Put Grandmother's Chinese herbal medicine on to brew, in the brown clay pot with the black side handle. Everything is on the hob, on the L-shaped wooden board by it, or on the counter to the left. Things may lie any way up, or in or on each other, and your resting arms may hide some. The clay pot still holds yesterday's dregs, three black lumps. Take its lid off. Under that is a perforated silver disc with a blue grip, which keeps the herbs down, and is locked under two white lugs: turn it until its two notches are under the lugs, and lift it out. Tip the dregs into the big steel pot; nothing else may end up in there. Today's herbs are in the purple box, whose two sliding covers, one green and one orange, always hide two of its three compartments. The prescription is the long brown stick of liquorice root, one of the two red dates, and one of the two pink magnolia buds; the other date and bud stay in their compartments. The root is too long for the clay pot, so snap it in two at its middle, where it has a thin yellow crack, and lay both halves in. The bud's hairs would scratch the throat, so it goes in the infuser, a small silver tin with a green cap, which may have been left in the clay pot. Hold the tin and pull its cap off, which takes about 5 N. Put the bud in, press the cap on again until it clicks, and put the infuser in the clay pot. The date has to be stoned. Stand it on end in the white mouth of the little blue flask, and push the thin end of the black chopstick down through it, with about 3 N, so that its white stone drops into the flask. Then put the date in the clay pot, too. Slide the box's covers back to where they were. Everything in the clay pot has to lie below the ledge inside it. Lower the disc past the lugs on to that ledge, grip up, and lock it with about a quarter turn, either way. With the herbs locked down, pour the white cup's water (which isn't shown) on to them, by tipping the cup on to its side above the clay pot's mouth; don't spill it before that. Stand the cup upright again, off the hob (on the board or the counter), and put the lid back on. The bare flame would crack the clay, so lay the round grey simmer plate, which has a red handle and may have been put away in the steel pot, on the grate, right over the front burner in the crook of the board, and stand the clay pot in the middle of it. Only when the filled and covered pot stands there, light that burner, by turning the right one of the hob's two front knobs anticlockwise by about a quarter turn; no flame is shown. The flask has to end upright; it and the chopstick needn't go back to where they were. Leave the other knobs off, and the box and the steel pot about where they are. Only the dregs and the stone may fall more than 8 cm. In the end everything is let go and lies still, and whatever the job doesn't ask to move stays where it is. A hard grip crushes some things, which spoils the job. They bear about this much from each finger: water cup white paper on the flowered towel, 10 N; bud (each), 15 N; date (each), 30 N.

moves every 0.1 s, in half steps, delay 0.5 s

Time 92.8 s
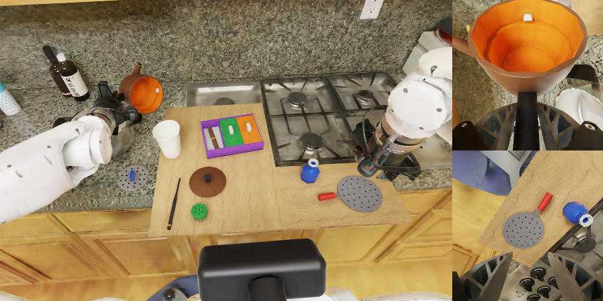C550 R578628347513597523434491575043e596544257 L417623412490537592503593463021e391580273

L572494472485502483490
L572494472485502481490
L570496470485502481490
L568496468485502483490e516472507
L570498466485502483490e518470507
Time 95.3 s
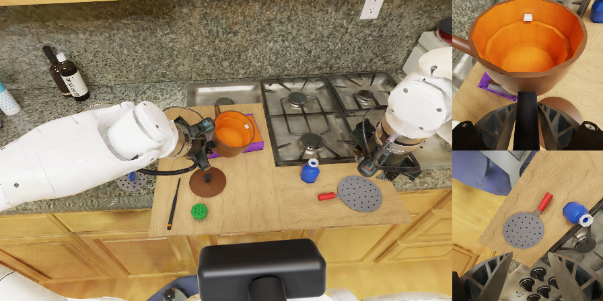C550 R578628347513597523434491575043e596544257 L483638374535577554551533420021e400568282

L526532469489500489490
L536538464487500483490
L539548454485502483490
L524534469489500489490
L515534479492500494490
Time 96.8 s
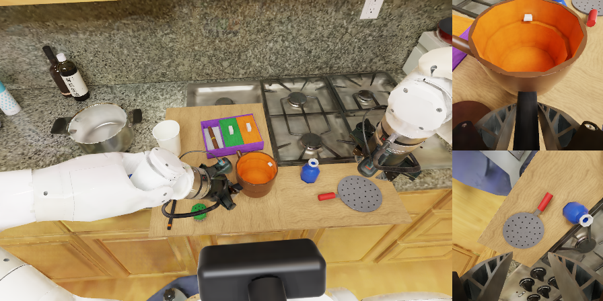C550 R578628347513597523434491575043e596544257 L501662355554576537555501417021e400576289

L500510498
L500504500
L502500500500500500524
L502502498500502500524
L502502498500502498519
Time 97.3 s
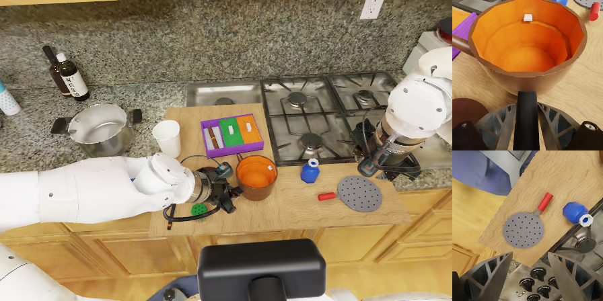C550 R578628347513597523434491575043e596544257 L501665355554576536555501417021e400577290

hold
L498504496
L500502496
hold
hold
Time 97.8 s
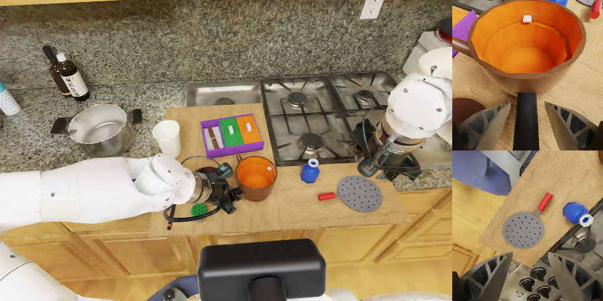C550 R578628347513597523434491575043e596544257 L501666355554576536555501416042e400577291

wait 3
L483476489
L465454478
L465432482
L471426484502502498500
L496420494504508496495
L520416505506510496495
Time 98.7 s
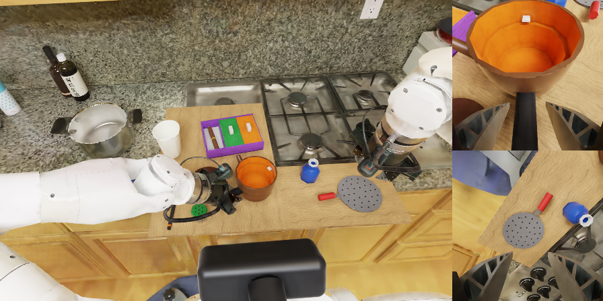C550 R578628347513597523434491575043e596544257 L500666354555576536554500416043e399577289

L548446509504510496500
L566476508504510496500
L566496502502508498500
L568498502502508498500
L572498502502508496500
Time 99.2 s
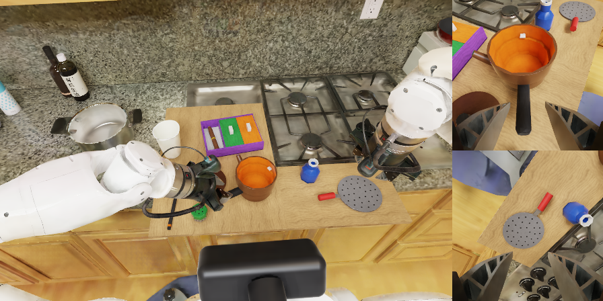C550 R578628347513597523434491575043e596544257 L496648349558575533550499414039e394576278

L572500502502508496500
L572500504502510498500
L574498504502510498500
L572496504502508496500e543502549
L572498502500508496500e543506549
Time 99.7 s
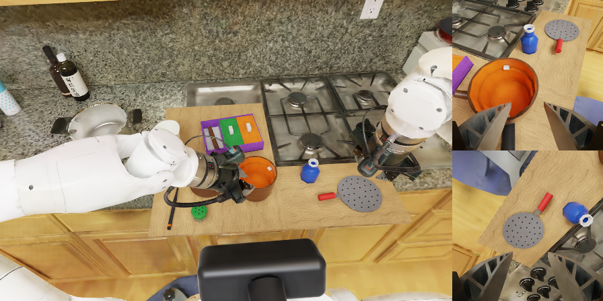C550 R578628347513597523434491575043e596544257 L511645350562572531544500410039e402570287

L576498503500508496500
L574496502502508496500
L574498502502510496500
L574498502502510496500
L572498502502508496500
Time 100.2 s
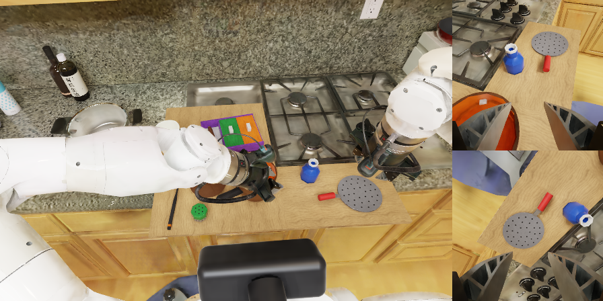C550 R578628347513597523434491575043e596544257 L529645351566570527537500407039e413567299

L564518502502510496500
L554536501500510496500
L534534500498508498500
L514532501500506498500
L504532502
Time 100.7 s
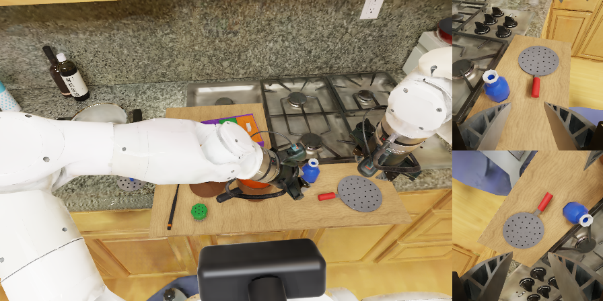C550 R578628347513597523434491575043e596544257 L549645352571567522529500404039e427568310

L498536500500502500500
L500528500
L500522500500502498500e500522508
L502518500e498520508
L502514502498502498500
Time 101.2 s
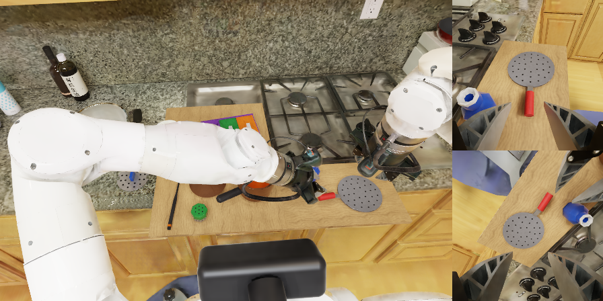C550 R578628347513597523434491575043e596544257 L557652352574565518523500403039e434572315

L504512502
L502514502
L500514500500502500500
L500508502
hold
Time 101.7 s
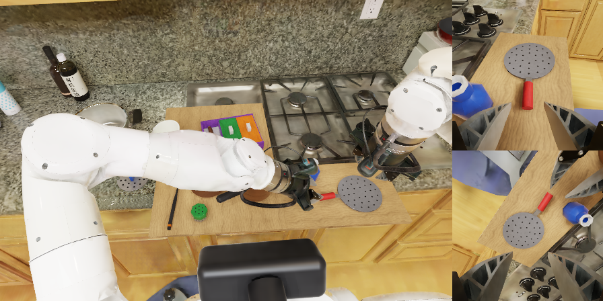C550 R578628347513597523434491575043e596544257 L557658351575564516521500402039e434577317

hold
hold
L520512505
L536522508
L532522506
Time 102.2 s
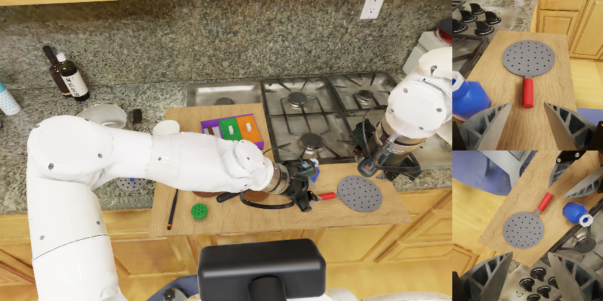C550 R578628347513597523434491575043e596544257 L557661352575564515520500402039e435579319

L526516506
L524514507
L522512505
L518508505
L514506503
L512504503
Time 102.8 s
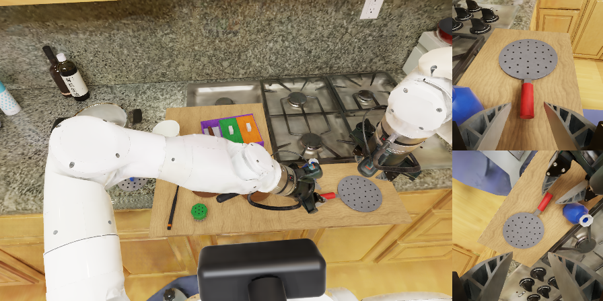C550 R578628347513597523434491575043e596544257 L563665353575565515520500402039e440581321

L512506503
L514506505
L512506503
L508502502
hold
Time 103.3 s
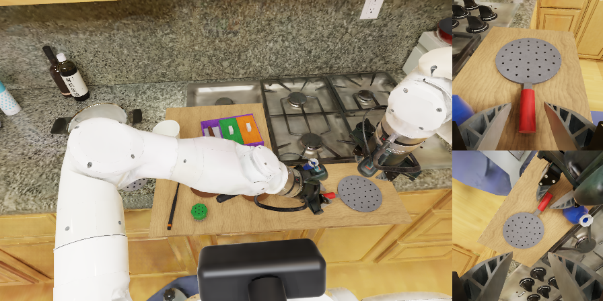C550 R578628347513597523434491575043e596544257 L566668354575565515519500402039e444583322

L502498502502498500461
L500498502502498500461
L502496498500500500476
L502496500500500500484
L502496502500500500484
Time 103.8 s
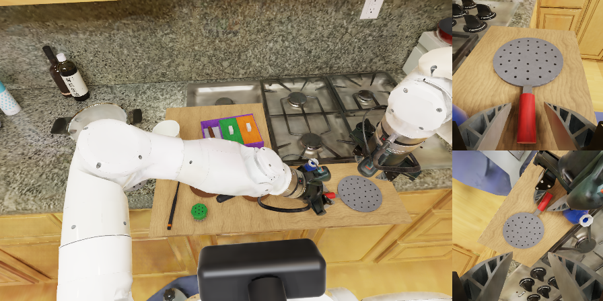C550 R578628347513597523434491575043e596544257 L568670354575565515519500402039e446585323

L500498502500500500484
hold
hold
hold
hold
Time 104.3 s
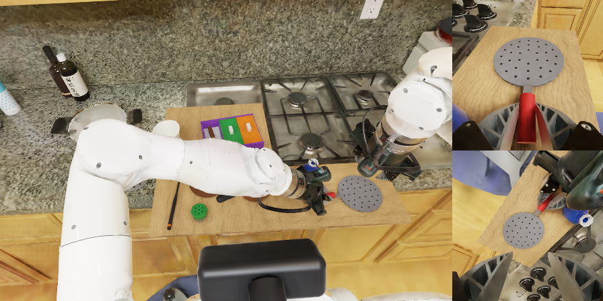C550 R578628347513597523434491575043e596544257 L569670354575565515520500402017e446584323

L500466500
L500432500
L502406506502498498490
L497406510
L488436533502496498490
L478466559
L475490557
L472498560500496502490
L470504564
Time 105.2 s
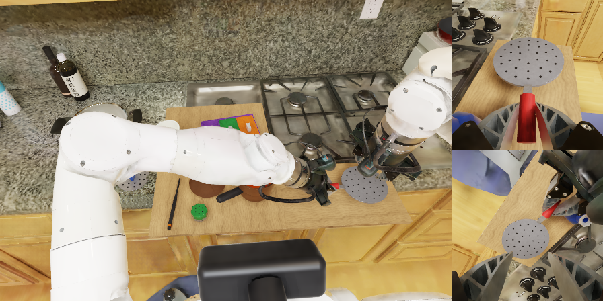C550 R578628347513597523434491575043e596544257 L568657355574565516521500402017e444579321

L468504572500494500490
L468508570
L468508568500496500490
L470506570
L470506568500496502490
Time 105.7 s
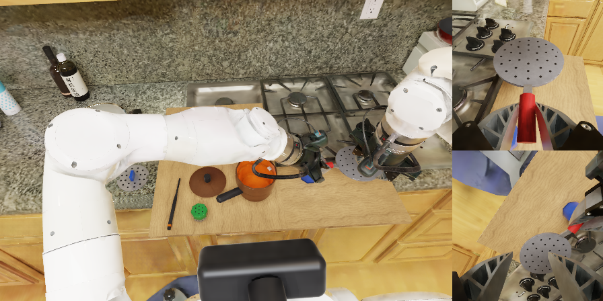C550 R578628347513597523434491575043e596544257 L563649369575564518523500403017e442576320

L470506570
L468508568500496502490
L468508570
L470508570500496500490
L470508570
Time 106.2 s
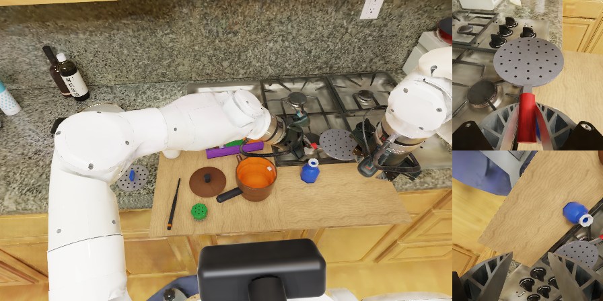C550 R578628347513597523434491575043e596544257 L555649386574564520526500403017e444579321

L472530558500494502490
L477550551502494502490
L486546527
L491544510
L498542502
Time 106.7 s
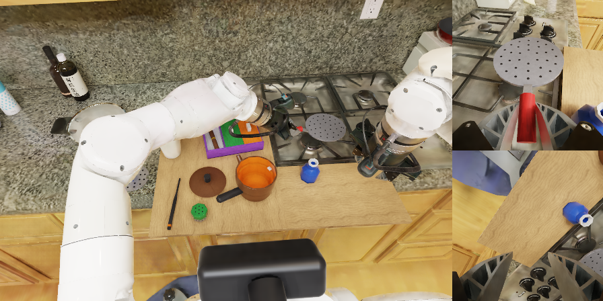C550 R578628347513597523434491575043e596544257 L549649401574564521528500404017e449584323

L498548498498498502490
L498540498
L498532498
L498524498
L498520500
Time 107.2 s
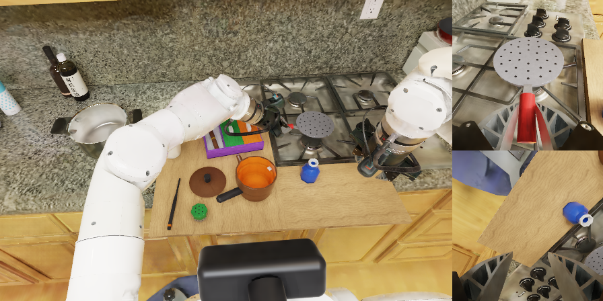C550 R578628347513597523434491575043e596544257 L545657410573564524530501405017e454591325

L498520502
L498522500
L498522500
L498522500
L498518500
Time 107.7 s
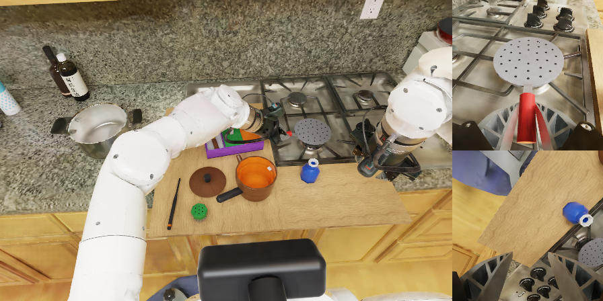C550 R578628347513597523434491575043e596544257 L545664410573565524531500405017e454595325

L498512500
L498506500
L498506498500500500522
L500506498500500500523
L498506500500500500517
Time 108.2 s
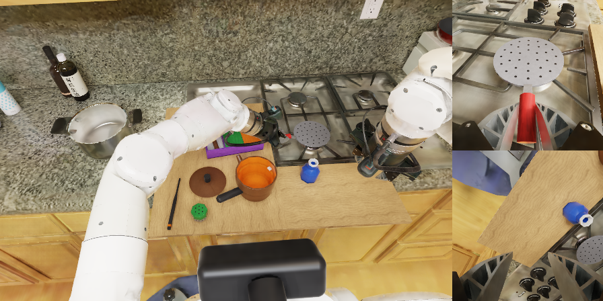C550 R578628347513597523434491575043e596544257 L545667410573565524531500405017e455597326

L498504500
hold
hold
hold
hold
